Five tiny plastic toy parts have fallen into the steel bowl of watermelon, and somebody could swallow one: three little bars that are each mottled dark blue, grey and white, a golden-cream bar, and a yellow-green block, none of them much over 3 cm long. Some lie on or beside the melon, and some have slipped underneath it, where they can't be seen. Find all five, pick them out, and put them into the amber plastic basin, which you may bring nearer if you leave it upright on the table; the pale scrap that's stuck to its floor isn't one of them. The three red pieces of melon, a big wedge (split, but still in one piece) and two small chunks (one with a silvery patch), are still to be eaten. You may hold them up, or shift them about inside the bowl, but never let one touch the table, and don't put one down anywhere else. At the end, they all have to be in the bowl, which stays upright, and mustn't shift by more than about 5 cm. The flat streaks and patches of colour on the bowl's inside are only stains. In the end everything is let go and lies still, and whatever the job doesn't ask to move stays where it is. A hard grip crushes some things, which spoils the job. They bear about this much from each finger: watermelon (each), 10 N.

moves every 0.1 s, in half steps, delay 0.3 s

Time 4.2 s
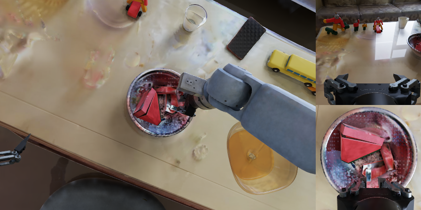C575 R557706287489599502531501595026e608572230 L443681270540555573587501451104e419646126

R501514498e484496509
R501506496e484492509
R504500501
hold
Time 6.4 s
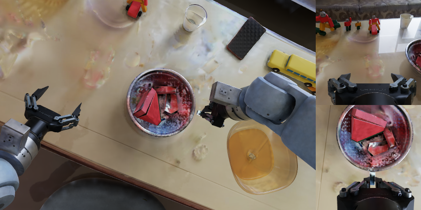C575 R573691279490600502530501595012e609552219 L472684290532563571590503457094e382644178

R622498425e561510398 L571502506489494512500e563522638
R615516431e558526409 L573500501489494512500
R603536439 L572502497489492512500
R567572461 L555502496492496509500e567510582
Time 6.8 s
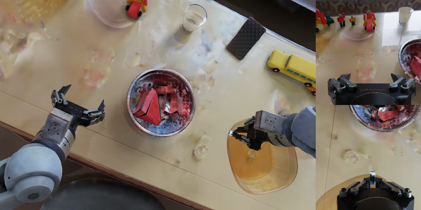C575 R602692262491600501529502596012e622551200 L488687292524571567592506461094e391651208

R536598481 L535500498497498503500e508422617
R507598488e518564530 L519500500497496505500
R502584493e514560525 L514498504499498509500
R496546501 L523496501499498511500
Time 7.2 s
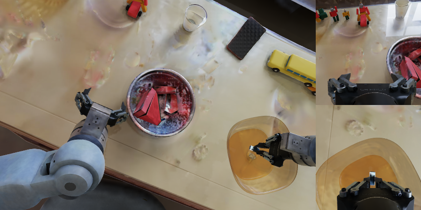C575 R620702252491600502530501595012e631558190 L500688290516577562593509465094e406653228

R498516501 L530502495497496509500e566352622
R495498506 L552500492494494514500
R497498503 L566504484489490518500
R497498503 L590502481486488523500e704356580
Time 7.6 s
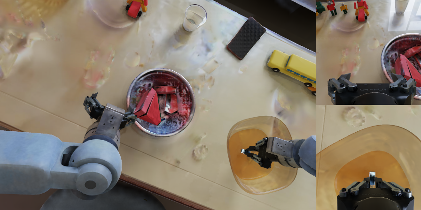C575 R621715250490600500530503595012e633567194 L504689288512580559594510467094e407631251

R497498503 L600506480482484524500e712386544
L593510497489488520500
L575522504492488515500
L546546513494492508500
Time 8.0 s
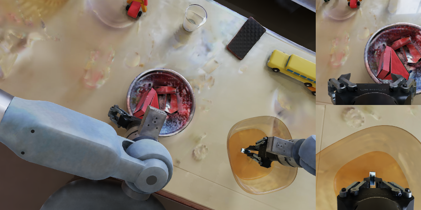C575 R620715251490600501530502595012e633567194 L520692280496588547594519473094e441602272

L532558528
L506542521
L502514506
hold
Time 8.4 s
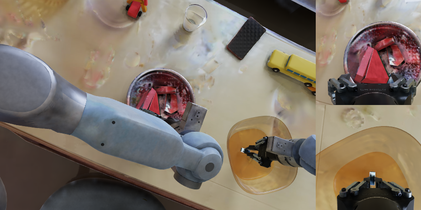C575 R620715251490599501530502595012e633567194 L534697280486590542594525477094e465598273

hold
R500498500500500500514 L498522513
R500498500500500500510 L495544525499502498500
R499476498500500500508 L489554524
R499456498 L486548523
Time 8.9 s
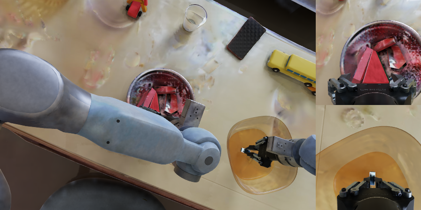C575 R620715251490599501530502595012e633567194 L535701282486590542594525477094e466601273

R502422501 L491536517
R503402497 L490530516
R502408501e507470435 L493518511
R500426500e508484443 L493508504
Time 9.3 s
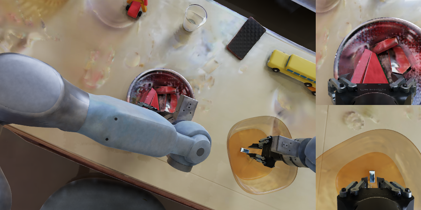C575 R620708251490599501530502595021e633564191 L534710287487590542594524476094e465605273

R496462501
R499486504
hold
hold
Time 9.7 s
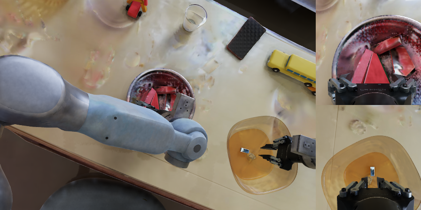C575 R621692251490599501530502595021e634558181 L533713288487590542594525477094e465606273

L498500501500500500495
L500500500500502500495
L500500500500502500495
L500500500500500500495
L500500500500500500495
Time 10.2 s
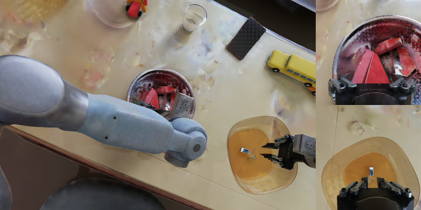C575 R621692251490599501530502595021e634558180 L533713288487590542594525477092e465606273

L500500500500500500495
L500500500500500500495
L500500500500500500495
L500500500500500500495
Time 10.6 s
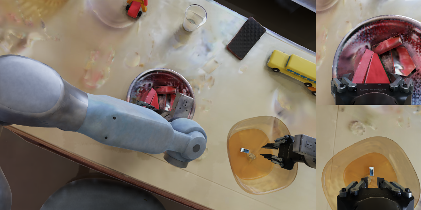C575 R621692251490599501530502595021e634558180 L533713288487590542594525476086e465606273

L500500500500500500495
L500500500500500500495
L500500500500500500495
L500500500500500500495
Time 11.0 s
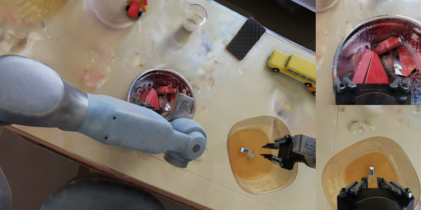C575 R621692251490599501530502595021e634558180 L533713288487590542594525476081e465606273

L500500500500500500495
hold
L500500500500500500508
hold
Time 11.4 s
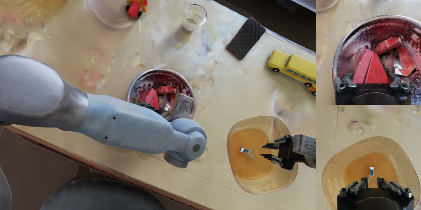C575 R621692251490599501530502595021e634558180 L533713288487590542594525476078e465606273

hold
hold
hold
L500484500
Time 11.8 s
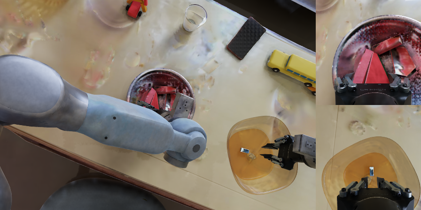C575 R621692251490599501530502595021e634558180 L533713288487590542594525476077e464606273

L500470500
L502442501
L504422499
L495406504
L483404505
R468500512500492500500 L445426511
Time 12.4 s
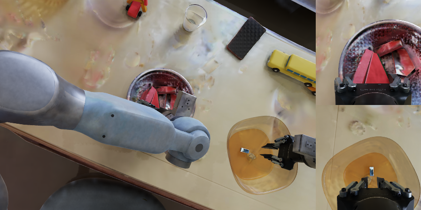C575 R621692251490599501530502595021e634558180 L532706288486590541594525477077e463602273

R436500524498484501500 L417450515
R395500540496476501500 L392478516
R379502547494472500500 L391492514
R365500550494468500500e463506597 L387500514e397468477
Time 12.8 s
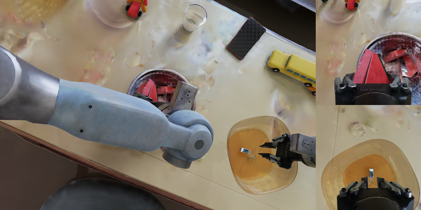C575 R618692252490600501527502596021e632557183 L525690290487590542594525477077e453592274

R367502549494470500500e462516593 L387500514e399464470
R367502551496470501500 L400498516
R368502555496470501500 L417500511
R370502552494470502500 L457500503
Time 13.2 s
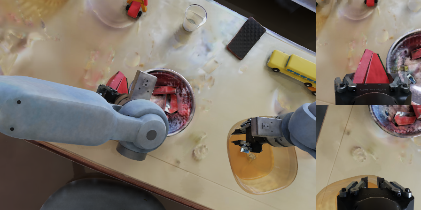C575 R593691262491599495507506600021e624556201 L502688294487590541594524476077e431587271

R370502554494470502500e429530591 L485498500
R378514552496472501500e431544584 Le513472502
R385528550498474501500 Le518468503
R431550527498484501500
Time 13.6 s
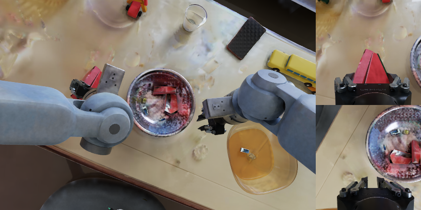C575 R567691272492599489485510598021e611559221 L489688296487590542594525477077e418584266

R474564510
R502544499e507542510
R501516498e509524501 Le509486501
R497500505 Le509486501
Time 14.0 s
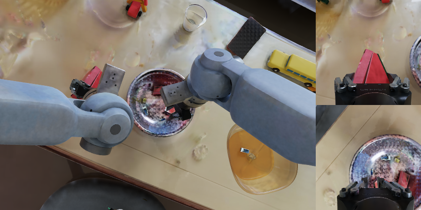C575 R548698279494599486471511595021e599567234 L489688296487590542594525476077e420580266

hold
hold
hold
hold
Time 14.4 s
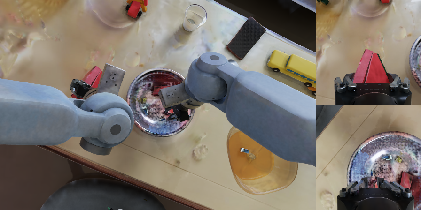C575 R548702279494599486471512595021e600571235 L489688296487590542594525476077e420579266

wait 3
R498528499
R495556497
R498566492498502499500
R498558494e503554510
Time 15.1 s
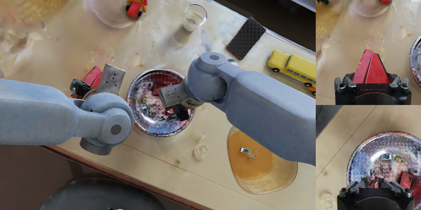C575 R548703279494599486471512595021e600572236 L489688296487590542594525476077e421579266

R499544498e507546504
R494532495
R497514503
R499504502
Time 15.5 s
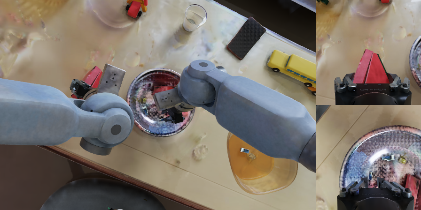C575 R548713279494599486472512595021e599579238 L489688296487590542594525476077e421579266

hold
hold
hold
R500502500502500499479
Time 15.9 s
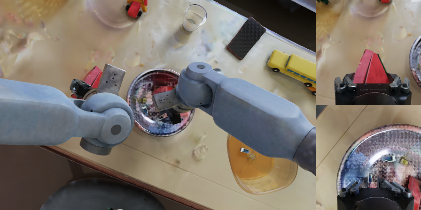C575 R547717278494599485472513595021e599583238 L489688296487590542594525476077e421579266

R500502500502500499479
R501500496500500500487
R501498498500500500495
R502484501500500500495
R501470504500500500495
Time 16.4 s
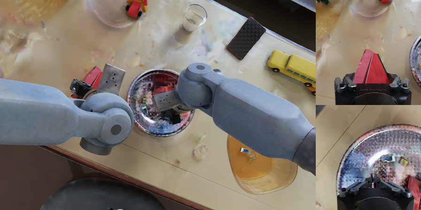C575 R547717278494599486472512595006e600583238 L489688296487590542594525476077e421579266

R503428510e521472481
R502396512e529458472
R531390499
R563398479
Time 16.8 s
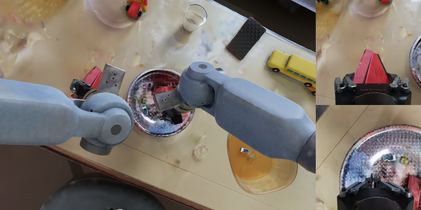C575 R548713278494599485472513595006e601580237 L489688296487590542594525476077e421579266

R601440453
R617474437
R627496424e594508396
R622496427e588520390
